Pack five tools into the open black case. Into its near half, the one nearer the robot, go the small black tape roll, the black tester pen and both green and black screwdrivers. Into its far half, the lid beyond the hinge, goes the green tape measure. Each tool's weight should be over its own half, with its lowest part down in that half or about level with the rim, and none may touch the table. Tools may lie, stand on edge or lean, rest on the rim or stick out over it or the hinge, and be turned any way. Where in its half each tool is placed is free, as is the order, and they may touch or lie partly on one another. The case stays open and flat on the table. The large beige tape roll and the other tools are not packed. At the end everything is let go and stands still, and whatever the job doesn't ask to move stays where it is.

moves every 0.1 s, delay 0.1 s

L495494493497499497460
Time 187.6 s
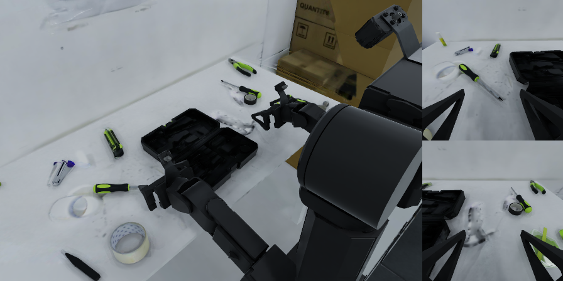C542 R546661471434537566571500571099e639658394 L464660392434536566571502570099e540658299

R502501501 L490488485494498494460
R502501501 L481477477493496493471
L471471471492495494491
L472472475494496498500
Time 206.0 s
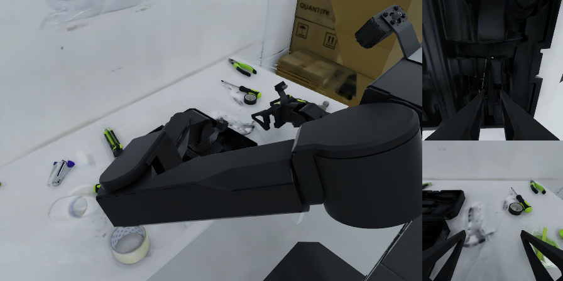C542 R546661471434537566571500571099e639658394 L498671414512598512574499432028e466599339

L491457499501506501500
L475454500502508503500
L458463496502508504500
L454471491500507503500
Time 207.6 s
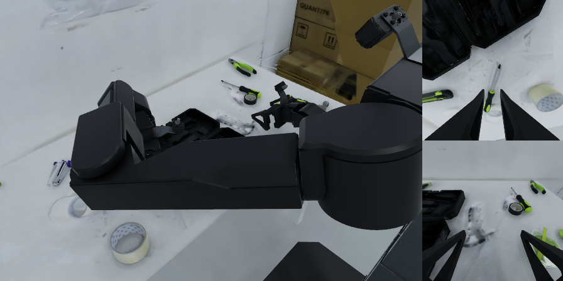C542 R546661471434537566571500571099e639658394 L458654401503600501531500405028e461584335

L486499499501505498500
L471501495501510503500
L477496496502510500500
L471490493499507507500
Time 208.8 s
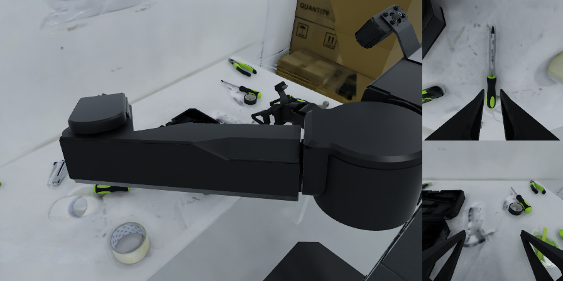C542 R546661471434537566571500571099e639658394 L441663395504600499509499400028e461573341

L485494498501501502500
L485493498
L488491500
L490490502502500503500
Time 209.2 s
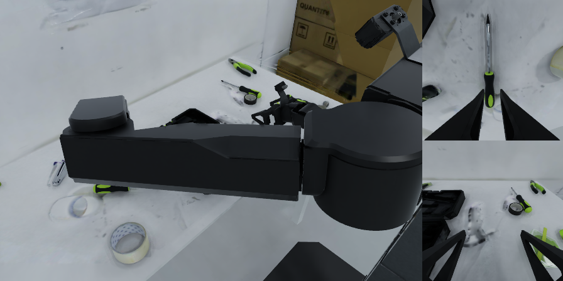C542 R546661471434537566571500571099e639658394 L438665394503600499507498400028e461573341

L492489503
L493489502
L493489502
L493489503
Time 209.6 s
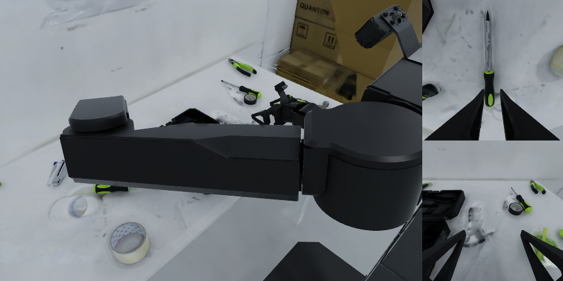C542 R546661471434537566571500571099e639658394 L438665394502600499507499400028e461573341

L493489503
L493489502
L492489502
L493489503
L493489503
L493489502
L493489502
L494499504502500501534
L495507506502500501534
L497508504500500501521
L501513502
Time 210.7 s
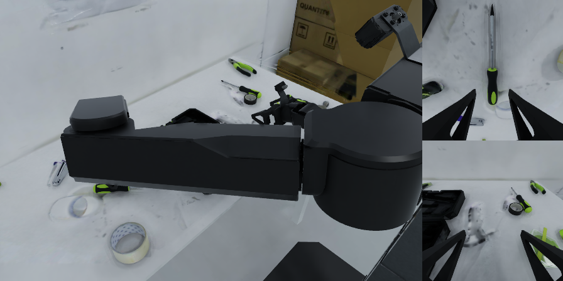C542 R546661471434537566571500571099e639658394 L436665395501600501506501400059e462573342

L501515501
L500514499
L499511499
L499505500
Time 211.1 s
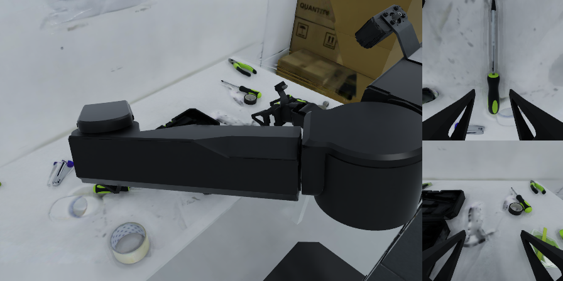C542 R546661471434537566571500571099e639658394 L436671396501600500506500400061e462576344

L499505500
L500506500
L500509500
L501509500
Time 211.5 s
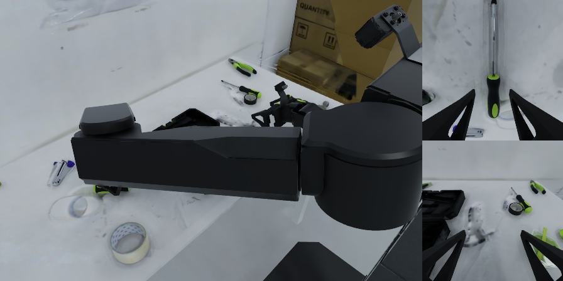C542 R546661471434537566571500571099e639658394 L436673396501600500506500400061e463578345

L500506500
L500503500
hold
hold
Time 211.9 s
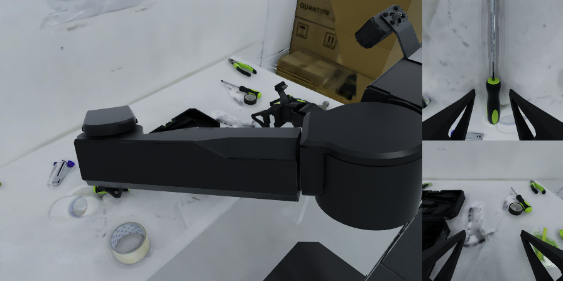C542 R546661471434537566571500571099e639658394 L436675396501600500506500400061e463579346

hold
L500501500500500500460
L500500500500500500460
L500500500500500500460
L500500500500500500474
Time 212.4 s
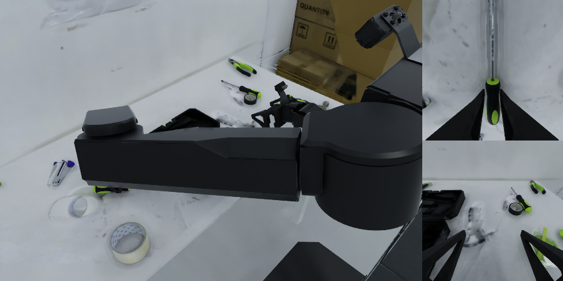C542 R546661471434537566571500571099e639658394 L436675396501600500506500400025e463579346

L500500500500500500478
L500500500500500500478
L500500500500500500478
L500493500
L500487500
L499474501
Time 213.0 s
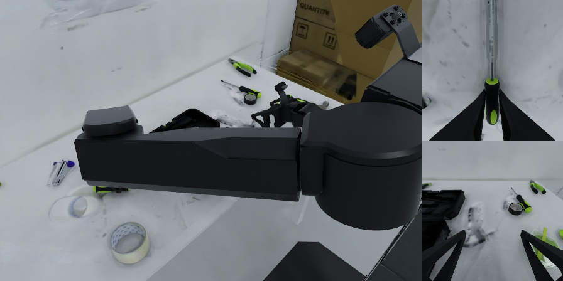C542 R546661471434537566571500571099e639658394 L437675395501600500506500400023e463579346

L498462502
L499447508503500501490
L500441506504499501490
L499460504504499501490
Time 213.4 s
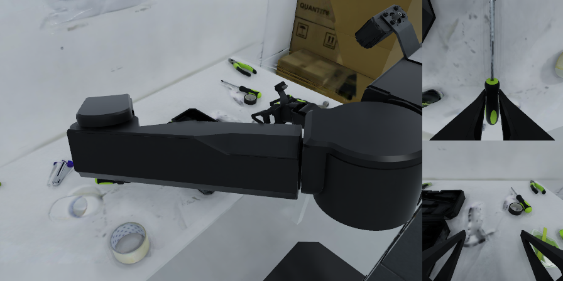C542 R546661471434537566571500571099e639658394 L440664396501600497505497400021e462573345

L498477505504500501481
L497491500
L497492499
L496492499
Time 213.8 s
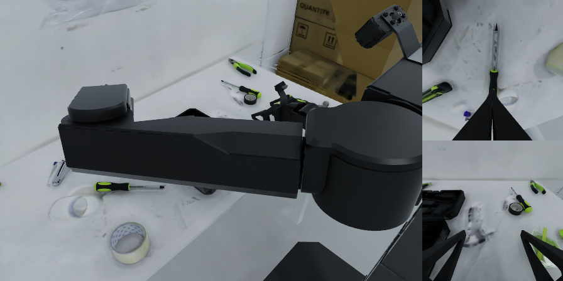C542 R546661471434537566571500571099e639658394 L440658397500600498505498400000e462569342

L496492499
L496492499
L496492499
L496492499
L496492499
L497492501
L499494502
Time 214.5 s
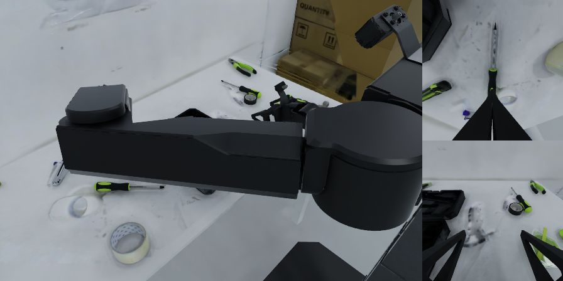C542 R546661471434537566571500571099e639658394 L439658397501600499506499400000e461569341

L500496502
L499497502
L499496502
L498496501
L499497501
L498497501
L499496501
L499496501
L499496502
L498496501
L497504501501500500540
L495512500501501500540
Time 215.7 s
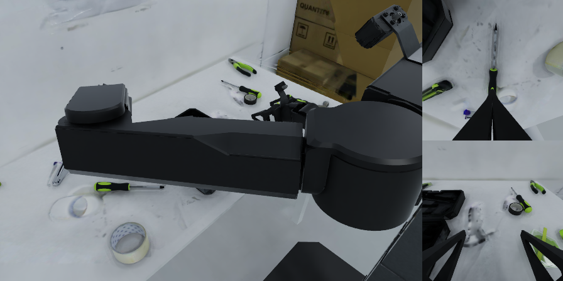C542 R546661471434537566571500571099e639658394 L440657397501600500505500400004e461569341

L494520497499502500540
L494526494498502501533
L498533491497502500520
L502532494497502499509
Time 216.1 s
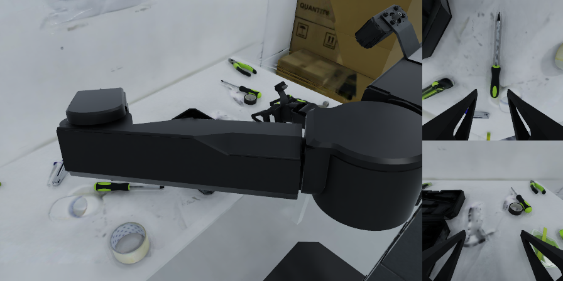C542 R546661471434537566571500571099e639658394 L436661397500600503503503400057e461570342

L502522497497502500500
L503519500497502500500
L504518501
L505521500
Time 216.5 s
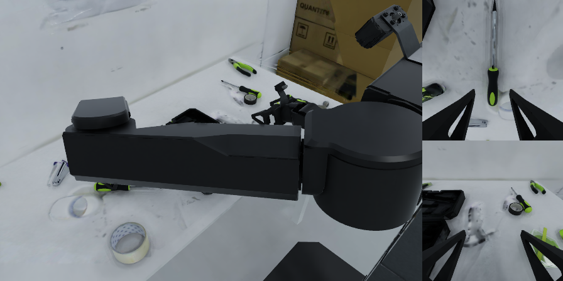C542 R546661471434537566571500571099e639658394 L435667396501600502502502400061e462574343

L506519499
L505517499
L504516500
L505517499
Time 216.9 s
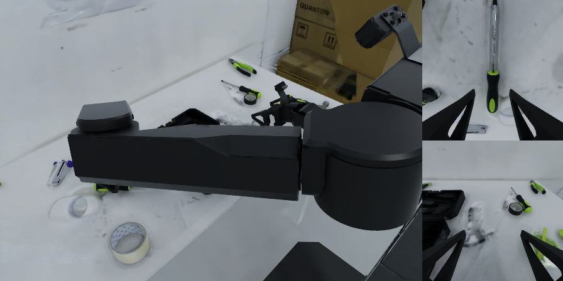C542 R546661471434537566571500571099e639658394 L435670396501600502502502400061e462576344

L506517499
L506515499
L505511500
L505509501
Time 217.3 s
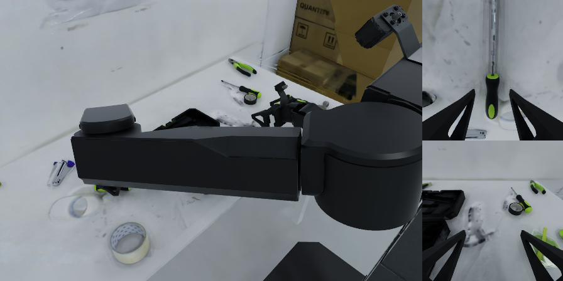C542 R546661471434537566571500571099e639658394 L436673396501600502503502400061e463578345

L505509500
L505509500
L505509500
L505509500
L505509500
L505509500
L505509500
L505507500
L502503500
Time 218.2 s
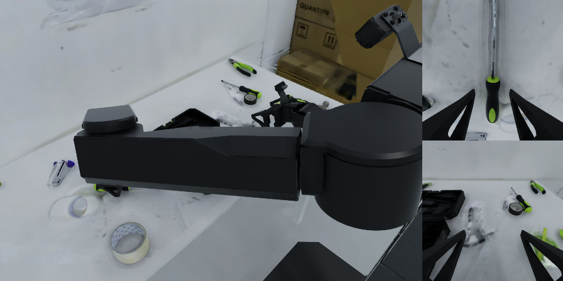C542 R546661471434537566571500571099e639658394 L436675396501600501501501400061e463579346

hold
hold
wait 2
L500501500500500500460
L501500500500500500460
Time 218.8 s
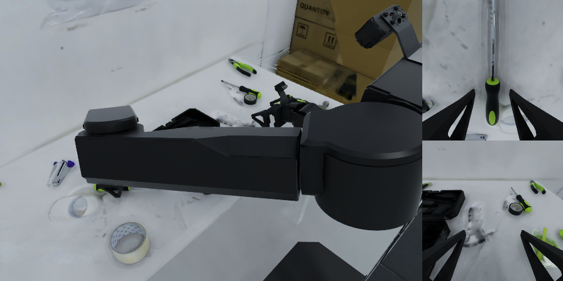C542 R546661471434537566571500571099e639658394 L437675396501600500501500400054e463579346

L500500500500500500460
L501500500500500500473
L501501500500500500479
L501500500501500500479
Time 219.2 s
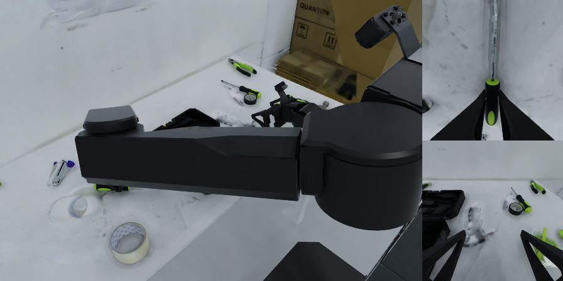C542 R546661471434537566571500571099e639658394 L437675396501600500501500400022e463579347

L501500500501500500479
L501493500
L500487499
L501473501
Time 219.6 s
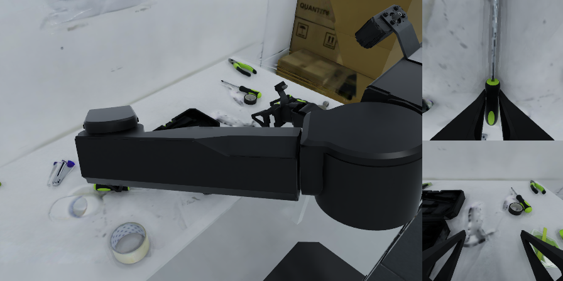C542 R546661471434537566571500571099e639658394 L437675396500600499501499400022e463578346

L500462503
L499447506
L500441506503499501490
L501459507504500500490
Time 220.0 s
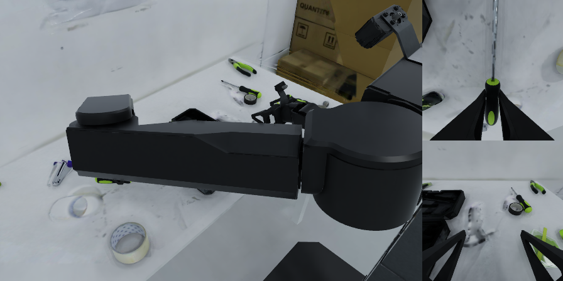C542 R546661471434537566571500571099e639658394 L440664396501600497501497400022e462573345

L499478507504500500490
L498491500
L498493499
L497493500
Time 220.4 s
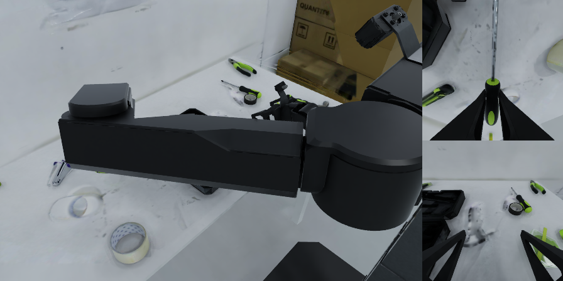C542 R546661471434537566571500571099e639658394 L440658398501600498500498400022e462568343

L497492500
L497493499
L497492499
L497493499
L497492500
L497493499
L497492499
L497492499
L505488503502495500490
L513484507502490500490
L524484516504487499490
L532490518503485498490
L528497514503490497490
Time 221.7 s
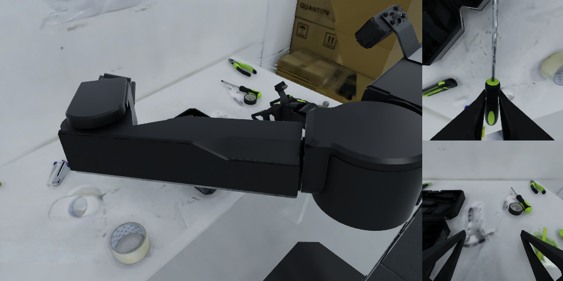C542 R546661471434537566571500571099e639658394 L445653400498600497516498401022e461571341

L528498520504490497490e502519500
L530494521504486498490e502503505
L512496515501489503490
L518501508499489501490
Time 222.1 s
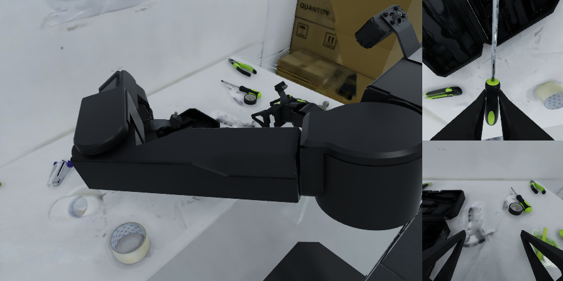C542 R546661471434537566571500571099e639658394 L458653407501600501532501405022e462579341

L525499512500486501490
L520496510499492503490
L524492515501493501490
L529490520502488501490
